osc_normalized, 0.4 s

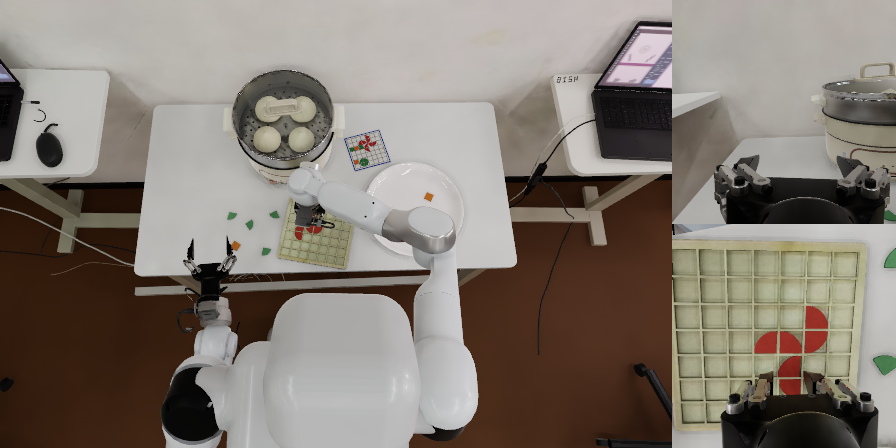R 505 55 20, 6 -1 -100, 15 99 0, 37. L 380 319 194, 97 15 -18, 14 -99 -8, 90. Camera 49 -21 1396, 30 0 -95, 2 -100 1

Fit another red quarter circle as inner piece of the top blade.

[0.009, 0.064, -0.002, 0.000, 0.000, 0.000, 0.18, 0.000, 0.000, 0.000, 0.000, 0.000, 0.000, -1.00]
